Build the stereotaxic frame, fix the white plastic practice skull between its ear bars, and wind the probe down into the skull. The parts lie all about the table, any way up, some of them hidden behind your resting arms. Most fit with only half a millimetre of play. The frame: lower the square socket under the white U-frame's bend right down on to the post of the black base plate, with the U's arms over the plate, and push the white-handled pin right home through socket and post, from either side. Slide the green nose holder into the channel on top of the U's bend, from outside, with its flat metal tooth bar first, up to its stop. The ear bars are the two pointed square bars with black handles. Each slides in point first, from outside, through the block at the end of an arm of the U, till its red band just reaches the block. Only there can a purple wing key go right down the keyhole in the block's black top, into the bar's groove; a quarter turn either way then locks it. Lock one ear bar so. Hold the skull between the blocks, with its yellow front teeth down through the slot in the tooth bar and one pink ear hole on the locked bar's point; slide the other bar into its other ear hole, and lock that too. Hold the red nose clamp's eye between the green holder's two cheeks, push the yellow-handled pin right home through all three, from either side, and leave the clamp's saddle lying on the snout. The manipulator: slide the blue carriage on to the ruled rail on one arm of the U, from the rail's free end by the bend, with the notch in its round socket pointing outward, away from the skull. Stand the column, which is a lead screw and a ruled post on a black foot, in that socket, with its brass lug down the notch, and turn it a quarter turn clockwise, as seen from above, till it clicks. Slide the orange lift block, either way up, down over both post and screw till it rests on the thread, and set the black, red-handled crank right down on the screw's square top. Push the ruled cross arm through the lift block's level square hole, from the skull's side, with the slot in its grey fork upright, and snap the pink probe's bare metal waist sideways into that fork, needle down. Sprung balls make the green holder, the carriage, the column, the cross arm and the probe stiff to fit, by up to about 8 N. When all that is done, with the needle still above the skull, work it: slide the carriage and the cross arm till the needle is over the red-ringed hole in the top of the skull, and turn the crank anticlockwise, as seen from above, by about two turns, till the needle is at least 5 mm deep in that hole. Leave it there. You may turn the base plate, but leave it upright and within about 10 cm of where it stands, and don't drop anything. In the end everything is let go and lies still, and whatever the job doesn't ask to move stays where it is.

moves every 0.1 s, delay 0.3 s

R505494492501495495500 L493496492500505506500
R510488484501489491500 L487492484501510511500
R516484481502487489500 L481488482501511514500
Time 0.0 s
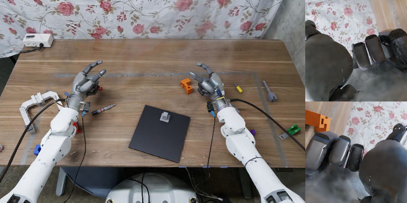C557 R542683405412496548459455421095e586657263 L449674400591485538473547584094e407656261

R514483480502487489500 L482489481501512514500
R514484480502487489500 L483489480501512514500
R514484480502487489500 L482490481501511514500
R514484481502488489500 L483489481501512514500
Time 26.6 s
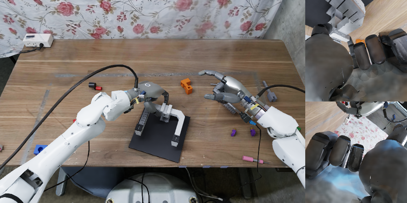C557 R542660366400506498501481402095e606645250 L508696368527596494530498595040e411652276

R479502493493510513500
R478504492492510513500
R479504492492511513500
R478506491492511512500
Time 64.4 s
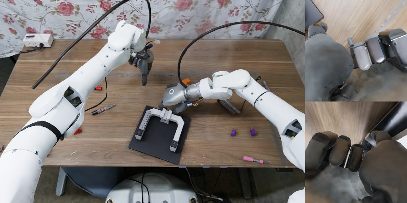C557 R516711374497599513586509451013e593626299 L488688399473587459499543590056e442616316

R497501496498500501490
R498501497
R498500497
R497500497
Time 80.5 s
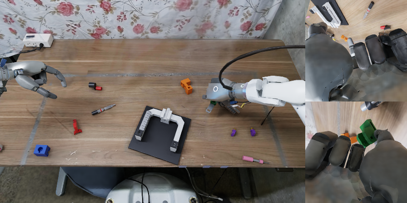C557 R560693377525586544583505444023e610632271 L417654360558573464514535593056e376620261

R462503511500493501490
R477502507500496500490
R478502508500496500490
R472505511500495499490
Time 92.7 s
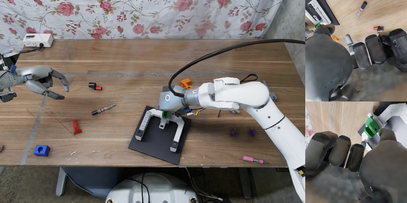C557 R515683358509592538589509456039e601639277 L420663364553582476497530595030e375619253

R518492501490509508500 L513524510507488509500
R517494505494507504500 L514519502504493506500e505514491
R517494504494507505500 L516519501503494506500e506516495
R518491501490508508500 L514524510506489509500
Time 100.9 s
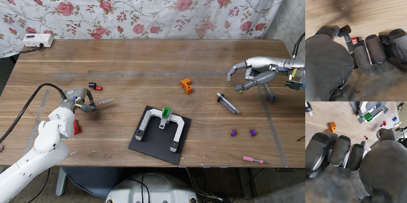C557 R568652365434568468522477405039e618620267 L436701376521597514449498586013e389644253

hold
R486500494501496501500 L502500497497503499490
R473499487501493501500 L505500494494507497490
R465499483500492500500 L505499495493508497490
R476500488500495500500 L500498499496504499490
R477500488501494500500 L502498498495505499490
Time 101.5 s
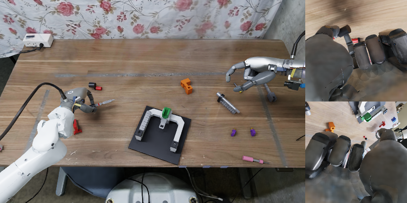C557 R564652363435568466526478406039e618620267 L437701374524597509453503588013e388642253

R471500486501493500500 L505500494493507498490
R465499483500492500500 L504499495493508498490
R476500488500494500500 L502499498495505499490
R477500488501494500500 L502499497495505499490
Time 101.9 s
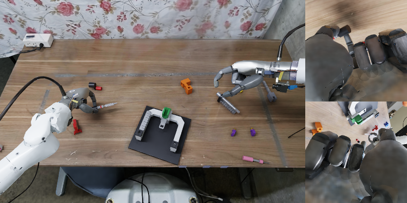C557 R553651357438568461534478409039e618621266 L439701372527596498461512591013e386639255

R471499486501493500500 L505501494493507499490
R465498484501492500500 L505501493492508499490
R476498489501494500500 L503500497495505499490
R476498489501494500500 L502501497495505500490
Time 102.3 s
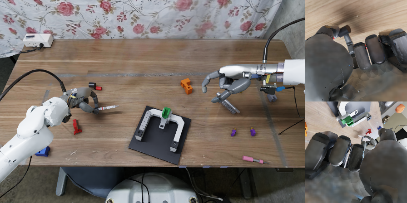C557 R543652352442568455542478412039e617622267 L441701370528595487470521593013e384636258

R471499487500493500500e498499508 L505502493493507499490
R465498483500491501500e497500509 L506501493492508499490
R477499488501494500500 L503501496495505500490
R476499489501495500500 L505501496495505499490
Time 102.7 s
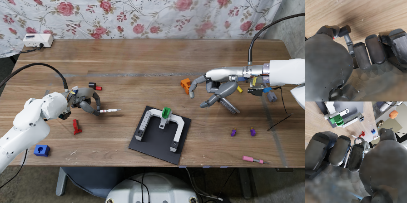C557 R532651347446568451550478416039e616624269 L443701367528593476479530593013e384635262

R471499487501493500500 L508502492493508499490
R465498483501491501500 L508501493492508500490
R477498488500494500500 L505500496495505500490
R477498488500495500500e496500509 L506500496495506499490
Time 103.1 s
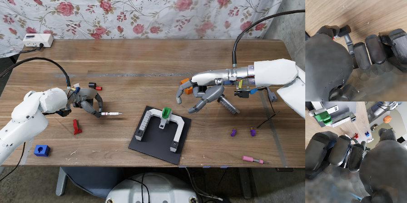C557 R522651341450568446557479421039e614624272 L445702364525590465488539592013e385634266

R471498487501493500500e494501512 L507502492493508500490
R466499483501491500500 L508501492492508500490
R477499488501494500500 L506501495495505500490
R477499488501495500500 L506501496495505500490
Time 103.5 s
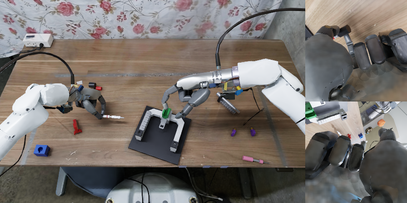C557 R511651336455568442564479426039e611627276 L447702362522587455497547588013e387634270

R472499487501494500500 L508501492493507501490
R468497484501492501500 L509501492493508501490
R477498488501494500500 L507501495495506500490
R489499494e499495508 L508502492492508501490
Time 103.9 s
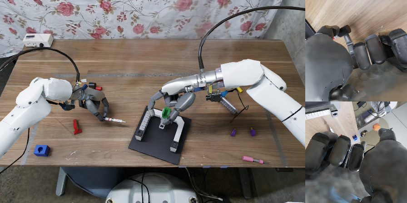C557 R500651331460568439570480431039e608629280 L450702359517582446504554584013e390634276

R497499499e503492504 L510502488490510502490
L510501492493508501490
L508501494496504501490e503493511
L509501495498503500490e500492508
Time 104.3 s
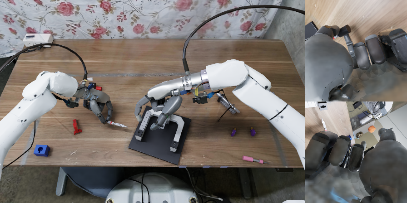C557 R495650328463569438573480435039e605630283 L453702355509576436513563576013e393633282

L507501495498503501490
L504501496
L505500498
Re503494502 L507500497
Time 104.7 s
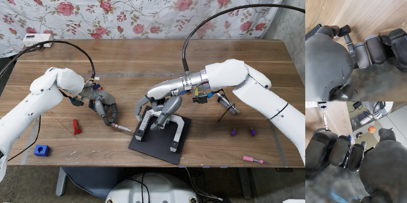C557 R495650327463569438573480435039e605629284 L456702353505573432516566573013e395632286

Re503493502 L509500496e497494502
L509501496e497493503
L503501497
L502501498
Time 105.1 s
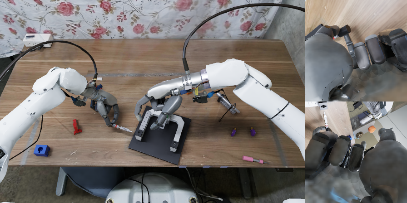C557 R495650328463569438573481435039e606628284 L459702352505573432516567573013e395631286

hold
hold
hold
hold
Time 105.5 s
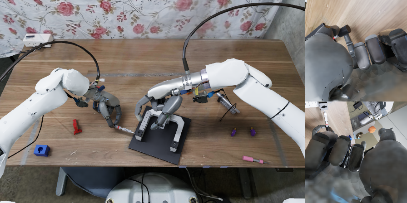C557 R495650328463569438573480435039e606628284 L459702352504573432516567573013e395630287

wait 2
L502500500501499501490
L504500500501498503490
L504500498
L503500497
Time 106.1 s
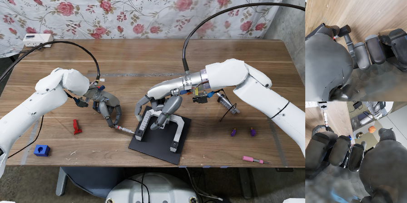C557 R495650328463569438573480435039e606628284 L460702352505573432515567573013e395630287

L503500498
L503501498e497494502
L503501497e497493502
L500500498
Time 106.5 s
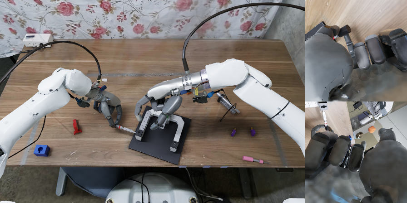C557 R495650328463569438573480435039e606628284 L461702352504574433513567574013e394630287

L501500498
L502500499
L503500498
L505500498
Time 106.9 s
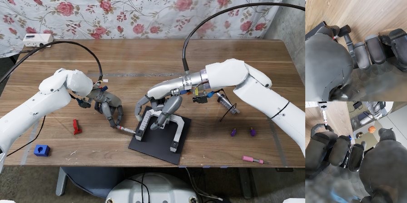C557 R495650328463569438573480435039e606628284 L462702351504574432513567573013e394629288

L506500497
L506500497
L506500497
L507501496e499496502
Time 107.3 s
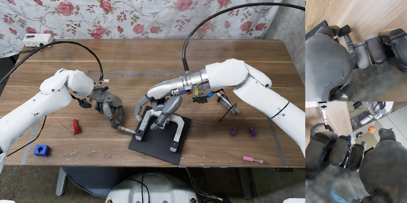C557 R495650328463569438573480435039e606628284 L463702351504574432513567573013e394629288

L505501497e498496502
L500501498
hold
hold
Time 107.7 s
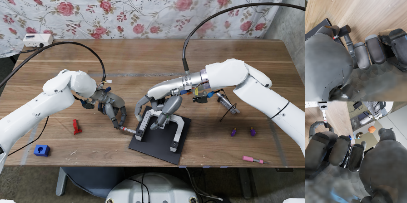C557 R495650328463569438573480435039e606628284 L465702350504574432513567573013e394628288

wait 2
L501500499
L502500499
L503500499
L504500499
L504500499
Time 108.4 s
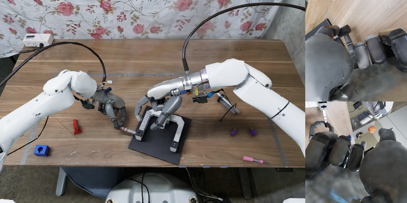C557 R495650328463569438573480435039e606628284 L465702350504574432513567573013e394628288

L504500498
L505500498
L505500498
L506500498
